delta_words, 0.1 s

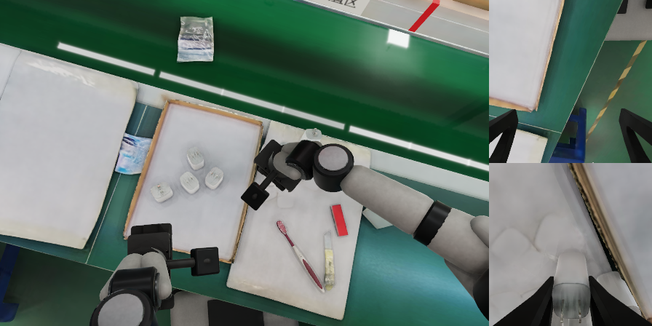R 148 741 187, 1 100 -1, -77 1 64, 30. L -90 647 -12, 0 100 0, 9 0 -100, 89. Camera 796, 10 96 28, 99 -11 0

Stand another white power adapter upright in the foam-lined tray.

R left 1 up 1 away 1 tipaway 0 close 30
